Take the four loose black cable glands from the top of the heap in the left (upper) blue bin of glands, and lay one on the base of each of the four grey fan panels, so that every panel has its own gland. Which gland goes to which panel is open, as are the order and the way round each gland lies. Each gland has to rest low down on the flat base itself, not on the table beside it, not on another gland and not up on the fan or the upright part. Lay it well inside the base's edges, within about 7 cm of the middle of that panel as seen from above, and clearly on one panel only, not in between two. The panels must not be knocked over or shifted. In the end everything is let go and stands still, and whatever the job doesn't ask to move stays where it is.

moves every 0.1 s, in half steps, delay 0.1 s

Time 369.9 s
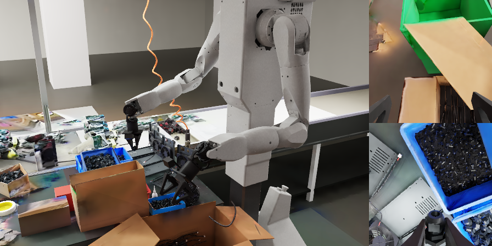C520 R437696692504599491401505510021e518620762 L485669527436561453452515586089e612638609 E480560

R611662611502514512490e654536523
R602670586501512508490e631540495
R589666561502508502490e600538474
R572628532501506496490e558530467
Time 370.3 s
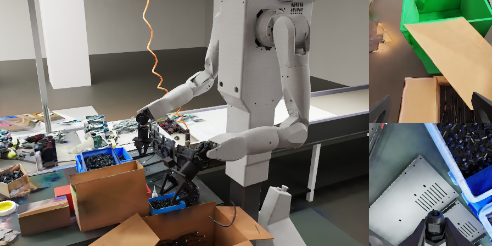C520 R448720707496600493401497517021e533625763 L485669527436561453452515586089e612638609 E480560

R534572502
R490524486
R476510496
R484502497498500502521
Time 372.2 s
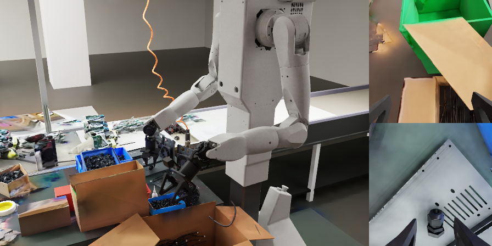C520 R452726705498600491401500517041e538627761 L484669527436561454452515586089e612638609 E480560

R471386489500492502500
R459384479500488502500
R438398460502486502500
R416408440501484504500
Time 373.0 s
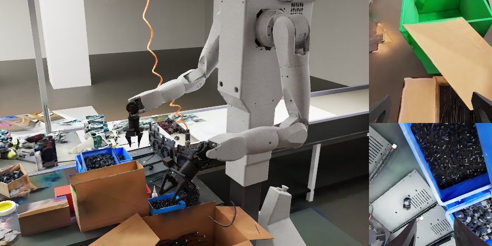C520 R431690689500600491400500501041e515620759 L484669527436561454452515586089e612638609 E480560

R381442398498482502500e393488396
R366438389497480504500e384480380
R355442382497480504500e376470363
R346446372498480502500e371458344
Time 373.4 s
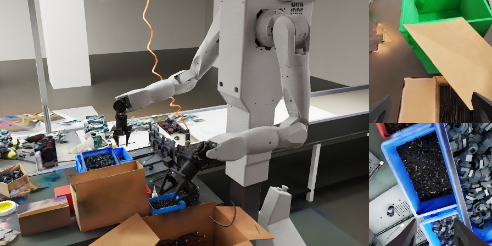C520 R416684676501600490400500493041e502619746 L484669527436561454452515586089e612638609 E480560

R345464370498484502500e376452328
R347478370498486502500e382444315
R374482391500490502500e404450343
R405510412500492502500e430460365
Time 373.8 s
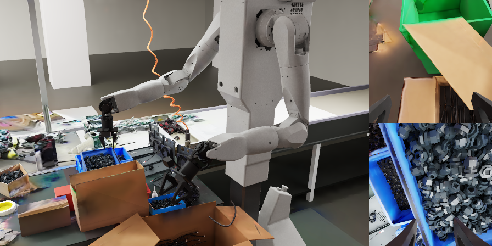C520 R401683665501600490401500488041e490615729 L484669527436561454452515586089e612638609 E480560

R436536431500494502500e453472387
R467546454e476484421
R496538475
R509524495
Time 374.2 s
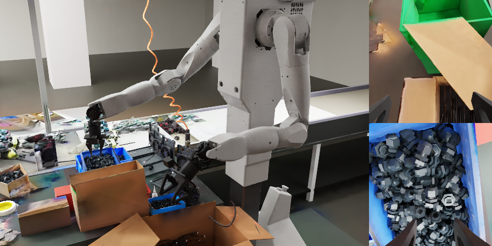C520 R392688653500599489401498485041e483611714 L485669527436561453452515586089e612638609 E480560

R503512507
R499504506
R499504504
hold
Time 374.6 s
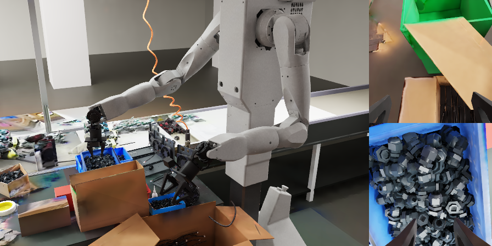C520 R393690654500599490401499485041e483611712 L485669527436561453452515586089e612638609 E480560

hold
R502520498
R505538497
R507544497
R508538489
R506530487
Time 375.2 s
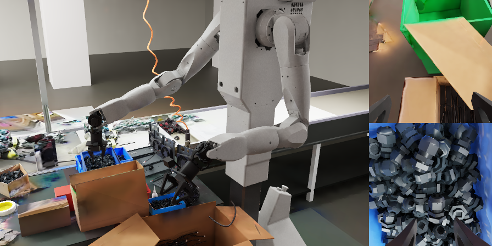C520 R393699655501600491401499485041e484612710 L485669527436561453452515586089e612638609 E480560

R500522490
R497514491
R499510492
R501506494498500500467
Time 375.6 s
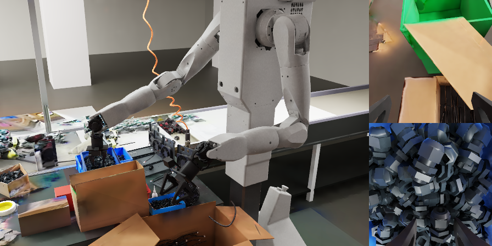C520 R393702655501600490401499485041e484611707 L485669527436561453452515586089e612638609 E480560

R501500496498500500467
R498500498500500500482
R500502498500500500488
R498500498500500500487
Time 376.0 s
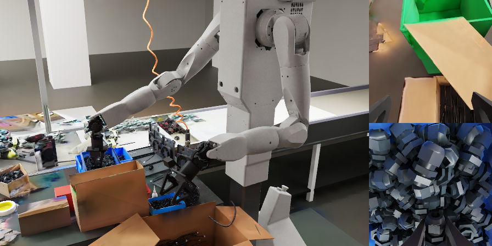C520 R393702654501599490401499485021e484611706 L485669527436561453452515586089e612638609 E480560

R500500498500500500488
R500480498
R500462498
R498448500
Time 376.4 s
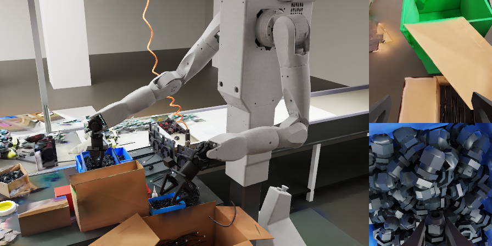C520 R394699652501599489401500484021e484611708 L485669527436561453452515586089e612638609 E480560

R496446510
R498468514
R502496512
R504510511
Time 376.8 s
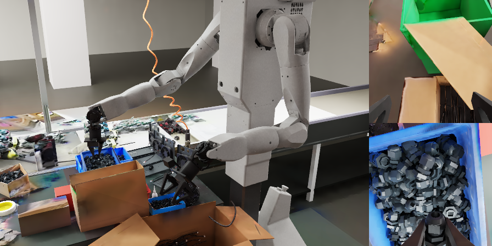C520 R392689653500599488401498484021e483611712 L485669527436561453452515586089e612638609 E480560

R507510505
R506508503
R504506503
R502504502
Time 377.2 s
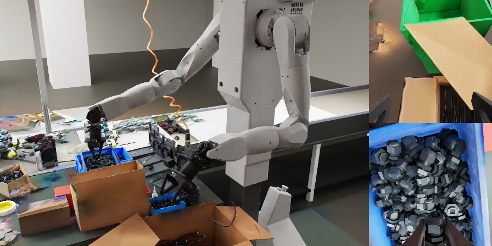C520 R393690653500599489401499485021e484611712 L485669527436561453452515586089e612638609 E480560

hold
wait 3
R510496516
R519490532
R536486567500502500490
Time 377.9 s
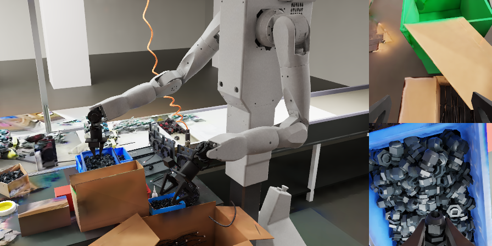C520 R394690653500599489401498484021e485612715 L485669527436561453452515586089e612638609 E480560

R543484598500508500490
R547492609500516500490
R537498583500514500490
R541500572498516500490
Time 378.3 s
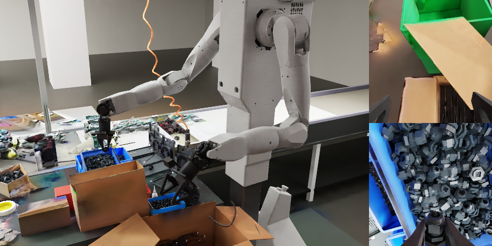C520 R402687673499599489400498493021e493617735 L485669527436561453452515586089e612638609 E480560

R535498546498512500490
R539496569496520501490
R553504602496530499490
R567512626494538501490e597516601
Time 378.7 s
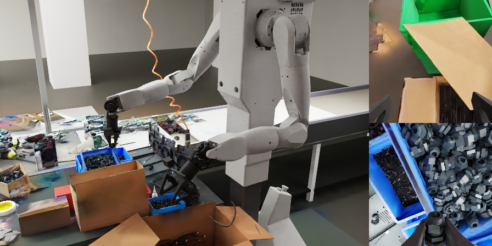C520 R408685682496599485400497506021e502619747 L485669527436561453452515586089e612638609 E480560

R578526640494540499490e616518598
R586540646494544499490e632522586
R591548653492548501490e646524575
R593562659492552501490e657528558
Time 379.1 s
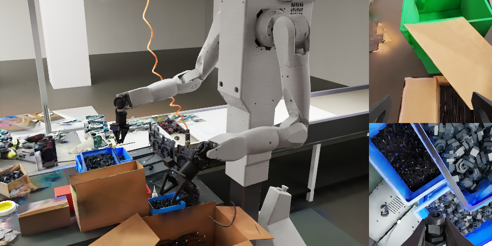C520 R415688697493598484403497522021e514621757 L485669527436561453452515586089e612638609 E480560

R600576668492556501490e667532542
R602600667492560499490e667536517
R605620663490560498490e663538494
R598642632492552497490e633540467
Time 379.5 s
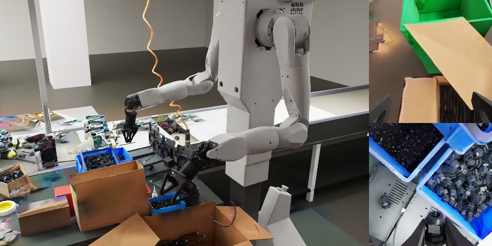C520 R424697719485597481413496548021e533626760 L485669527436561453452515586089e612638609 E480560

R590658594495538495490e596536449
R570644540495520495490e551528448
R545608499495506495490
R510560487
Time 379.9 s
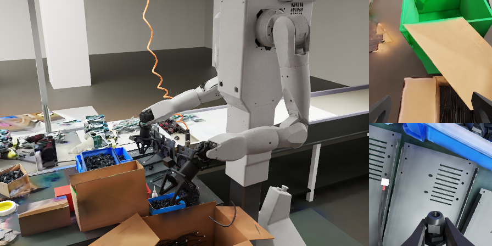C520 R439724734486598483423499564021e547631754 L484669527436561454452515586089e612638609 E480560

R480530499
R480518499
R488516496
R494508497498500502522
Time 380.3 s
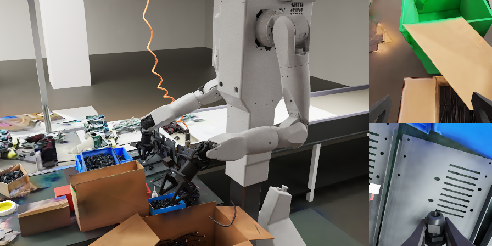C520 R439732734485597483423499563021e546632750 L484669527436561454452515586089e612638609 E480560

R495500495498500502521
R493496493498500502515
R493496495
R493496495
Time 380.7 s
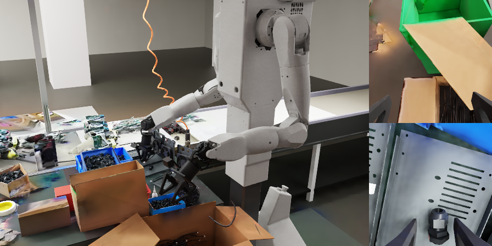C520 R439732734485597483423499564041e545633750 L484669527436561454452515586089e612638609 E480560

R492496497
R494496497
R496498497
hold
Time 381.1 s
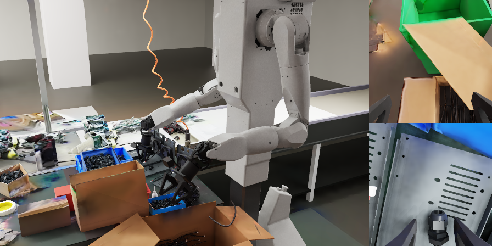C520 R438732734484597482423499564041e545632750 L484669527436561454452515586089e612638609 E480560

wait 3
R498480500
R498458498
R493420495500498500500
R490398496
R478388484502492500500
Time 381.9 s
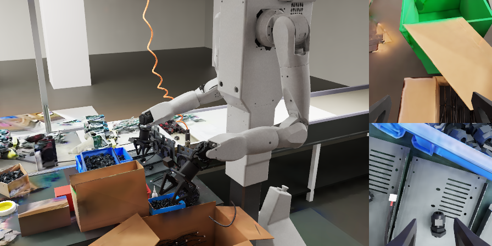C520 R436717729484597480422500563041e546631754 L484669527436561454452515586089e612638609 E480560

R469386467502488500500
R462404435502484500500
R455418412502484502500
R448432394502484502500
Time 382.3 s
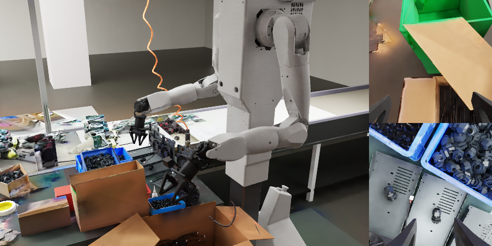C520 R430699719487597479416500555041e540628758 L484669527436561454452515586089e612638609 E480560

R449440387500484502500e433508453
R443446386500486502500e431510440
R444452382499488504500
R449458376500486502500
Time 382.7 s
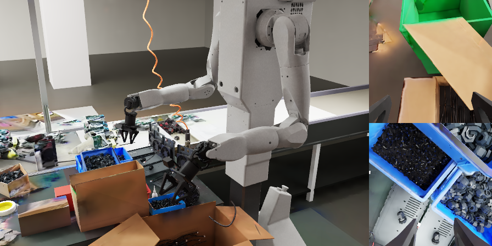C520 R421688695488597478411499545041e527629750 L484669527436561454452515586089e612638609 E480560

R448460380500486502500
R442462381500486502500e427496413
R440462379500486502500e427494399
R442472369498486500500
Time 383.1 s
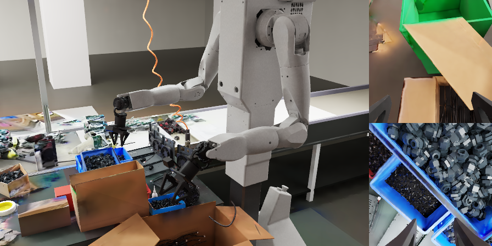C520 R411682673490597477407499536041e513628735 L484669527436561454452515586089e612638609 E480560

R443476363498486500500
R441492373498492500500e439478377
R441500377e447474366
R465530405e471482390
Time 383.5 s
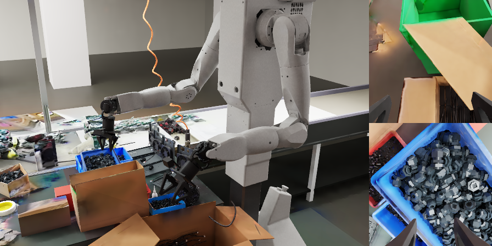C520 R401681651491597476405499531041e503625717 L484669527436561454452515586089e612638609 E480560

R487552441
R503558478
R506554503
R501526504
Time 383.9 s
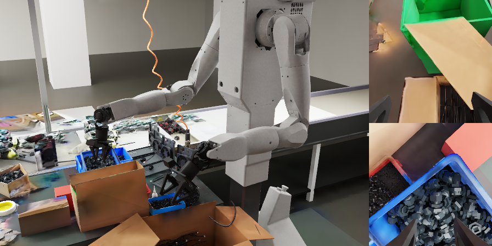C520 R399689641492596475404499529041e499623703 L485669527436561453452515586089e612638609 E480560

R502508502
hold
hold
hold
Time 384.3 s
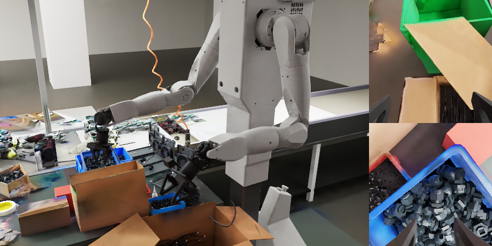C520 R399691642492597475404500529041e499622702 L485669527436561453452515586089e612638609 E480560

hold
R498514489
R496528477
R498534475
R504532478
R502528486
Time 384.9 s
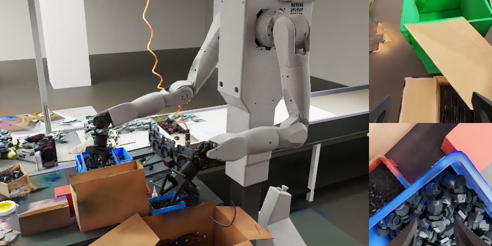C520 R398697638492597475404500529041e498621698 L485669527436561453452515586089e612638609 E480560

R499526492
R499518496
R497512495
R499508496500500500467
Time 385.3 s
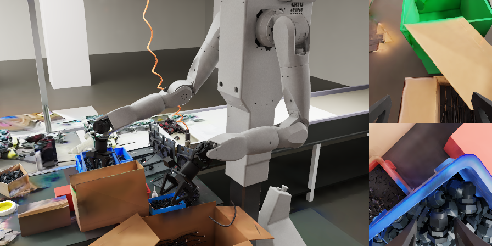C520 R398701638492597476404500529041e497620696 L485669527436561453452515586089e612638609 E480560

R501502496500500500467
R500500498500500500481
R502502500500500500489
R502502500500500500489
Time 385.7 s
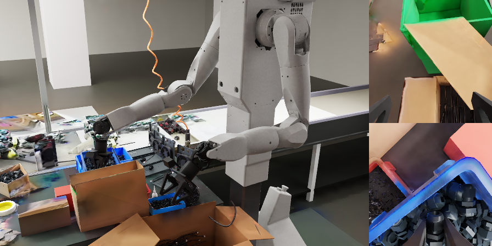C520 R398701637492597476404500529019e497620695 L485669527436561453452515586089e612638609 E480560

R502502502500500500489
R500482500
R500464500
R500448502
R497446508e510508512
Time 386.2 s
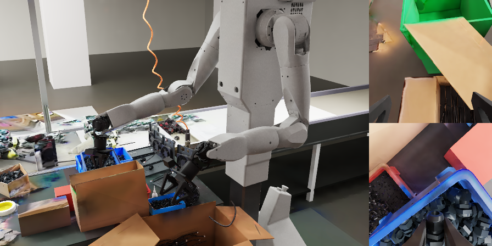C520 R398695635492596474404500529019e497620696 L485669527436561453452515586089e612638609 E480560

R500474512e510506504
R501496506
R510508500
R508508499
